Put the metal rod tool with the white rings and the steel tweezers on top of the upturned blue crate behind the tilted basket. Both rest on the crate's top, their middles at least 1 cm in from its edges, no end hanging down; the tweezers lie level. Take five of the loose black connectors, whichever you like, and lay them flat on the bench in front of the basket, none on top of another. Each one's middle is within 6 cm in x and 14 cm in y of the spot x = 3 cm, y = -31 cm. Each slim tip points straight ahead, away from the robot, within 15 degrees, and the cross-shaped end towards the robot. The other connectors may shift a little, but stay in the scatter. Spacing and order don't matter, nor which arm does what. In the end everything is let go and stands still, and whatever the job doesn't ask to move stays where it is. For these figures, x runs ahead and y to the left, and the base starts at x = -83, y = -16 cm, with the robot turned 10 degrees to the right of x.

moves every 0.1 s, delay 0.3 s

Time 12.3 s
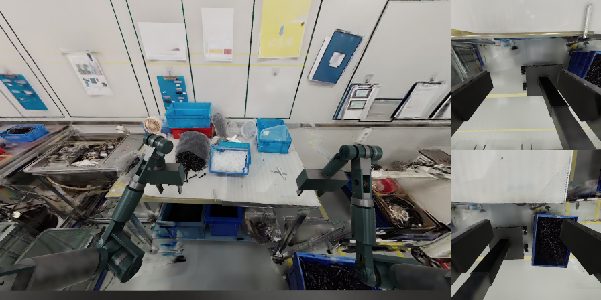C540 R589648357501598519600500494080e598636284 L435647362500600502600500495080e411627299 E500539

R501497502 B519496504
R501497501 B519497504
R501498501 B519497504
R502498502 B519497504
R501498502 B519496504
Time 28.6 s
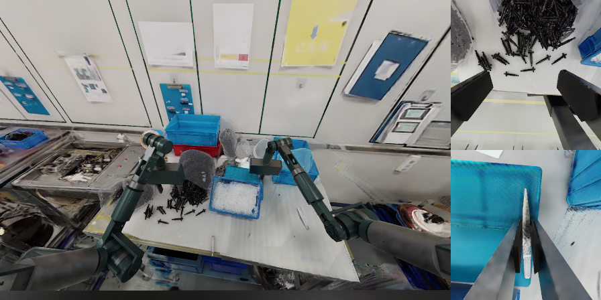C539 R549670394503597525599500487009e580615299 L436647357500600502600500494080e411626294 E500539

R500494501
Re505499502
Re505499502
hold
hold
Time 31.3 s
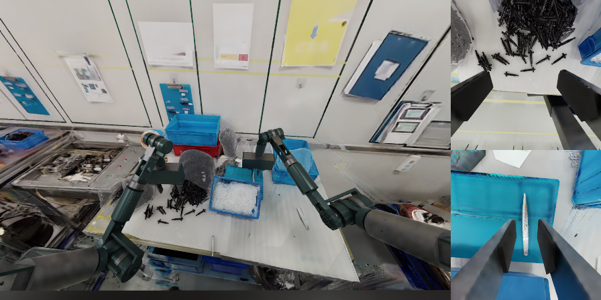C539 R539655394504597523599499487025e576608304 L436647357500600502600500494080e411626294 E500539

R465493449503498500500
R463500446502498500500
R463501446502498500500
R463505446e492514483
R462509446501497500500e493512485
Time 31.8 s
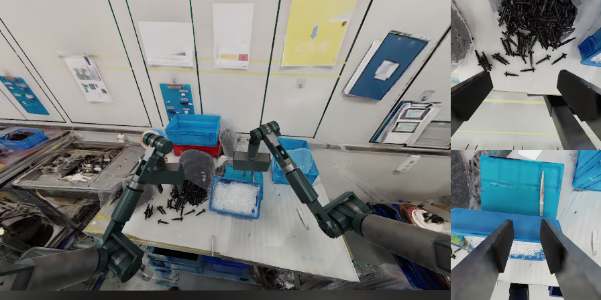C539 R522643371503596528599500489030e573613299 L436647357500600502600500494080e411626294 E500539

R465517449502497499500
R466525449
R468534452501498500500
R470539456e498515479
R473543457501498500500e500513481
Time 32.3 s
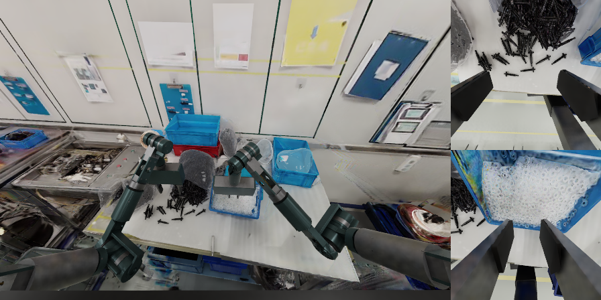C539 R503649344504595531600499491030e568621288 L436647357500600502600500494080e411626294 E500539

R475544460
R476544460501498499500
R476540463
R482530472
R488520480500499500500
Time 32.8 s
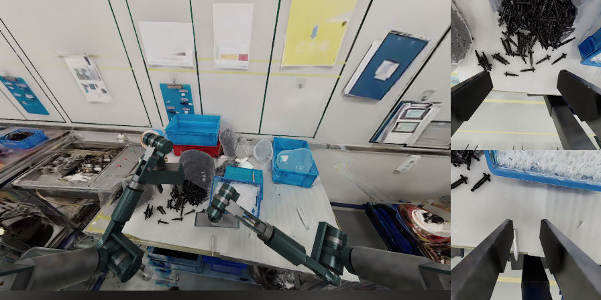C539 R487673321502594534600500494030e565628276 L436647357500600502600500494080e411626294 E500539

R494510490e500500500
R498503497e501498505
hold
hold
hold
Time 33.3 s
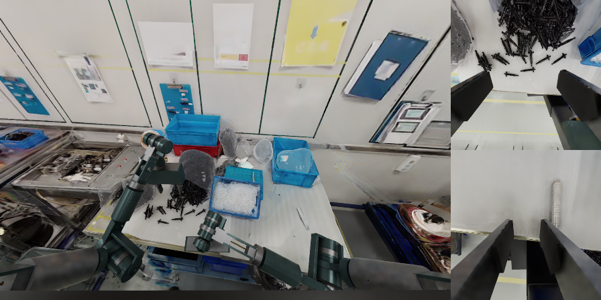C539 R482680314502594534600500496030e562630271 L436647357500600502600500494080e411626294 E500539

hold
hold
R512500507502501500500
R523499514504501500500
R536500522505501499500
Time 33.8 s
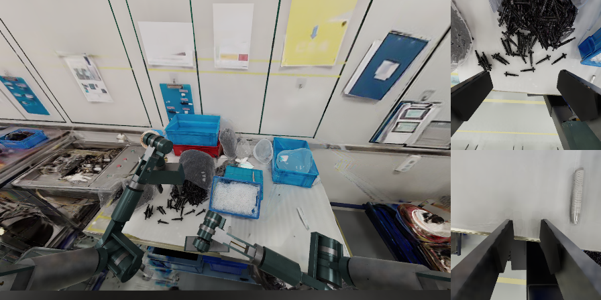C539 R483680314502594535600500496030e566631272 L436647357500600502600500494080e411626294 E500539

R544500527506502499500
R538501523505502499500
R527501516504501499500
R512500508
R504501502
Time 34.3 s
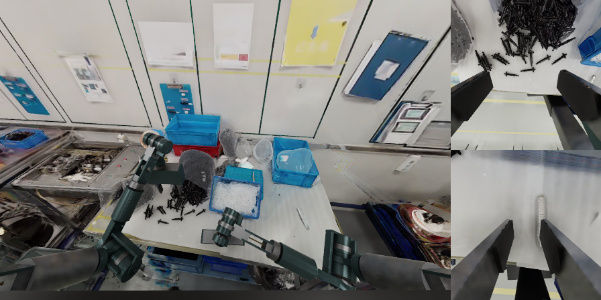C539 R500681324505591542600498492030e576633274 L436647357500600502600500494080e411626294 E500539

R500500500
hold
R498506498499500501500
R496513496
R498514496
R499514497
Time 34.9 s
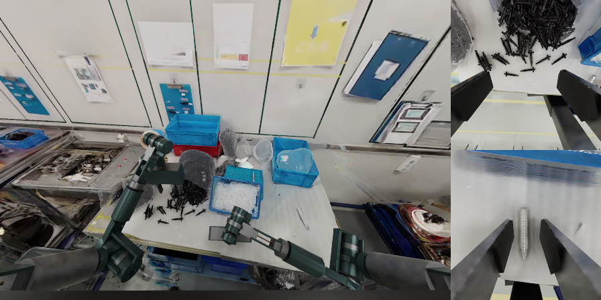C539 R502681326504590544600500493030e581633275 L436647357500600502600500494080e411626294 E500539

R499510498
R500506499
R500503500
hold
hold
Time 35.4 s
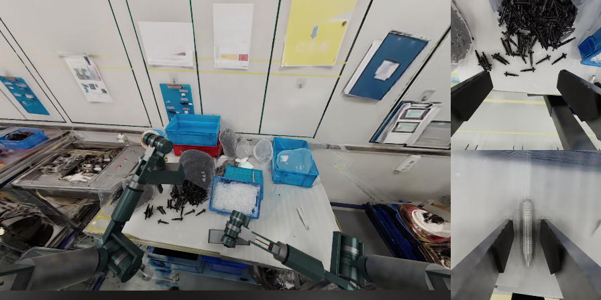C539 R501686325503590544600500492030e581634273 L436647357500600502600500494080e411626294 E500539

hold
R500500500500499500470
R500500500500499500470
R500500500500500500490
R500500500500500500491
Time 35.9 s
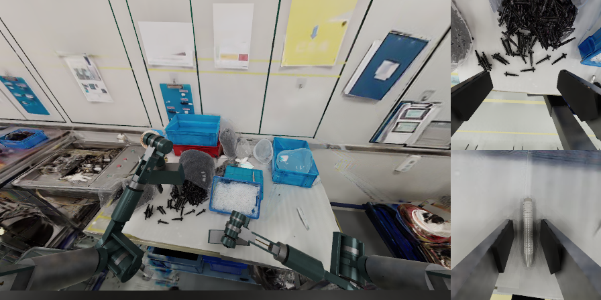C539 R501686325503590544600500492011e581634273 L436647357500600502600500494080e411626294 E500539

R500493500500500500491
R500487500
R499480500
R500474501
R499483501
R499495501
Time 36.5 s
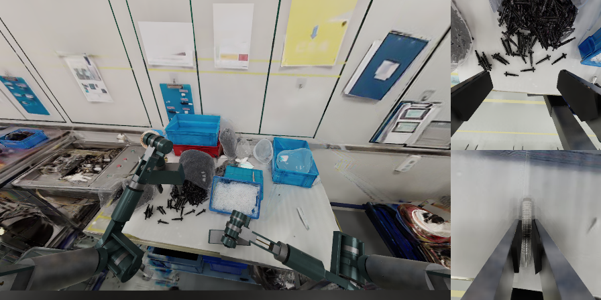C539 R502681324504590543600499493010e581634274 L436647357500600502600500494080e411626294 E500539

hold
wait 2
R502489505
R504478510
R505463517
R507453522500501500491
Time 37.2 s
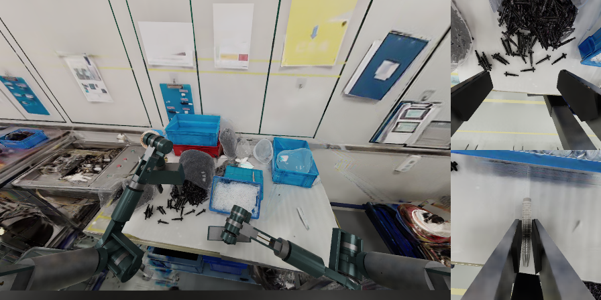C539 R502675326504590543600499493010e579631278 L436647357500600502600500494080e411626294 E500539

R508448528
R510448531501502501491
R514455540501503501491
R516464547
R519477553500503500491
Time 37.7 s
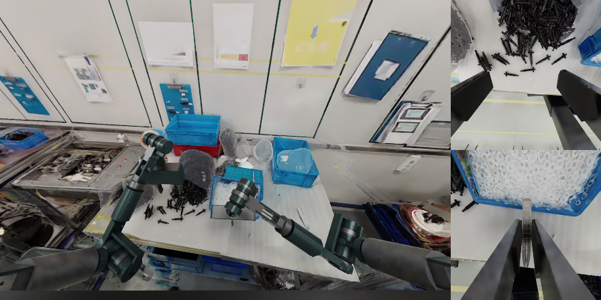C539 R506653337505590543600499491010e578625287 L436647357500600502600500494080e411626294 E500539

R521487557500504500491
R522494558500503499491
R522498558501503499491
R522501557500503500491
R523502557500503500491
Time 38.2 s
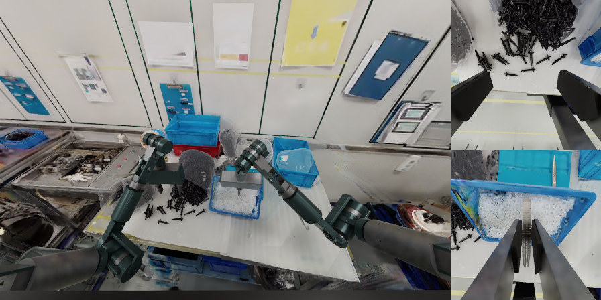C539 R516642364506590542599499487010e579615298 L436647357500600502600500494080e411626294 E500539

R521513554500503500491
R519524549500503500491
R512541528
R505552511
R502547501
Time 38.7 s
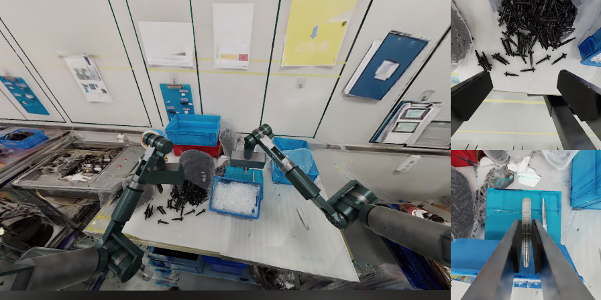C539 R527648394508590543598500482010e580608304 L436647357500600502600500494080e411626294 E500539

R501536499
R500523499
R500515499
R500507500
R500502499
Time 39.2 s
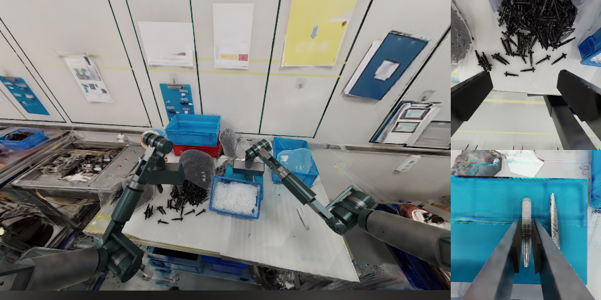C539 R529669396509590542598499482010e580611302 L436647357500600502600500494080e411626294 E500539

hold
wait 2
R500500500500500500515 L500505498500509501493
R500500500500500500515 L500511495500518501493
R500487500500500500509 L498519490500529500485
R500474500 L498525487500538500487e458508494
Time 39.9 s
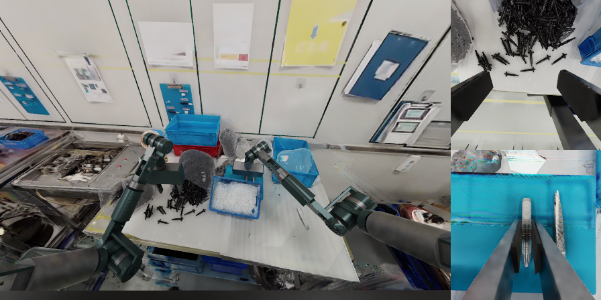C539 R529669397508590543598500482020e580610302 L436648356499600501599501484075e407627293 E500539

R502456500 L497528486500542501483e455505494
R504442500 L495528486500543502487
R521447491 L496528486500543501483
R537458481 L496529486500543501487
R551477475501500500505 L496533487500540501485
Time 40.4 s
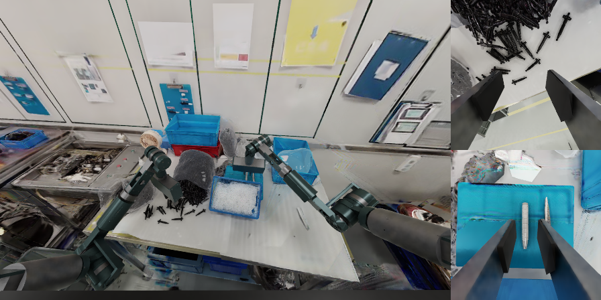C539 R529654395509590542598499482024e584610303 L436659351500600502569501427048e393629290 E500539

R557494471501500500505 L497536488499536501489
R558500471 L497532492499521501495
R555500472 L498526496500507501500
R540500480 L499514498
R528501487e520508487 L500504499
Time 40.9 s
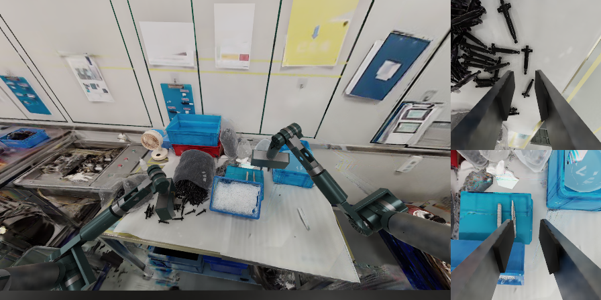C539 R556641380508590543598500482029e604614300 L435677345501600501509501400023e379630287 E500539

R513501493e507505493
R504501497
R501500500
hold
hold
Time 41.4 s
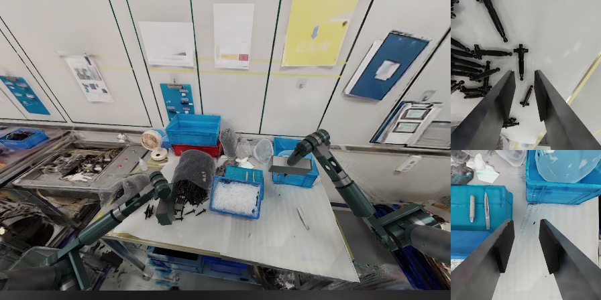C539 R566641375508590543598500482029e615618294 L435679344500600501508501400023e378630285 E500539

L501507502
L503513504500500499500
L502515503
L501515502
L500511501
L500506500
L500503500
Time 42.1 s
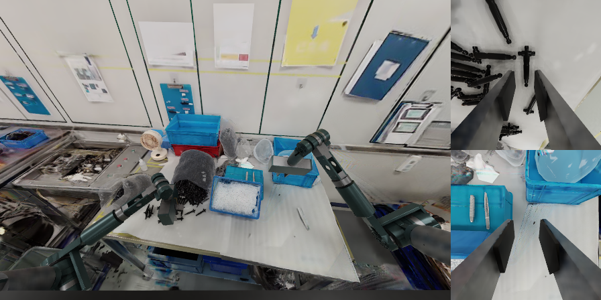C539 R566641375508590543598500482029e615618294 L436685346501600501508501400023e378631285 E500539

hold
hold
hold
L500501500
L500503500
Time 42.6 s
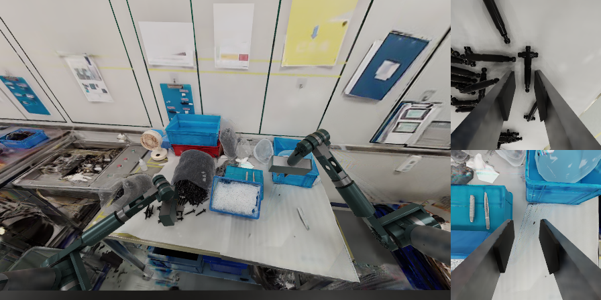C539 R566641375508590543598500482029e615618294 L436686346501600501508501400023e378631285 E500539

L500503499
L500503499
L500504500
L500504500
L500503500
L500500500
hold
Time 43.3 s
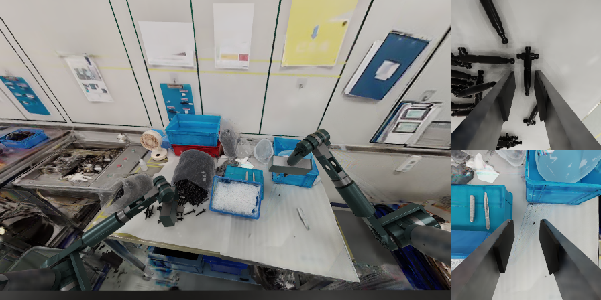C539 R566641375508590543598500482029e615618294 L436688346501600501508501400023e378631284 E500539

hold
hold
L500499500500500500477
L500499500500500500477
L500499500500500500494
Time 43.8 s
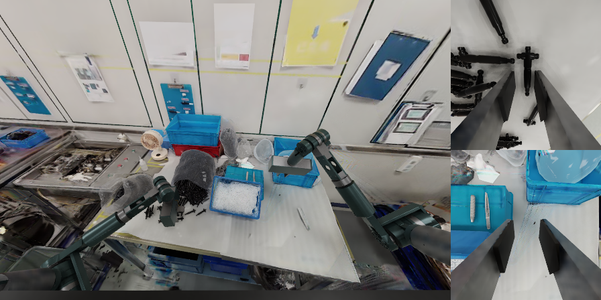C539 R566641375508590543598500482029e615618294 L436688346501600501508501400023e378631284 E500539

L500500500500500500494
L500494500500500500494
L500487500
L500475501
L500465501
